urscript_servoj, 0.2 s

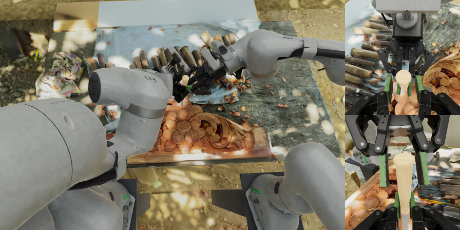R joints 114 -73 -104 -138 -2 137 -104, 372 13 177, -41 86 -31, 90 43 1, 18. L joints -29 -21 -11 -159 -104 162 115, 372 11 233, 38 -63 -67, -85 -52 1, 42. Camera 28 67 862, 34 -2 -94, -5 -100 0
servoj([1.9933, -1.2698, -1.8237, -2.4021, -0.0320, 2.3860, -1.8067]) # right
rq_move(203) # right
servoj([-0.5097, -0.3622, -0.1852, -2.7690, -1.8112, 2.8318, 2.0132]) # left
rq_move(132) # left

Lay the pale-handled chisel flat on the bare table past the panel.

servoj([1.9985, -1.2636, -1.8317, -2.3964, -0.0369, 2.3838, -1.8054]) # right
rq_move(255) # right
servoj([-0.5103, -0.3721, -0.1855, -2.7682, -1.8139, 2.8325, 2.0155]) # left
rq_move(133) # left
